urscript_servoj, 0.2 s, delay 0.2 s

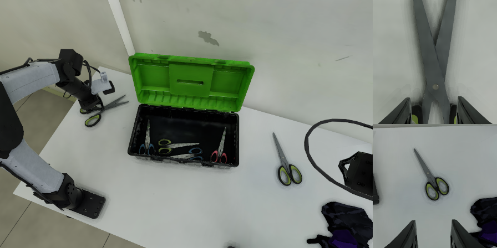R joints -14 76 98 -85 -6 -11, 268 -357 316, 47 0 -88, -1 -100 0, 31. L joints 18 106 70 -47 10 59, 343 395 45, 16 -12 -98, -66 -76 -1, 40. Camera 78 -60 718, 40 13 -91, 32 -95 0
servoj([-0.2368, 1.3287, 1.7118, -1.4767, -0.1041, -0.1953]) # right
rq_move(173) # right
servoj([0.3181, 1.8429, 1.2143, -0.8250, 0.1672, 1.0282]) # left
rq_move(152) # left

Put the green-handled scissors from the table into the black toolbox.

rq_move(175) # right
servoj([0.3166, 1.9083, 1.1606, -0.7308, 0.1630, 1.0359]) # left
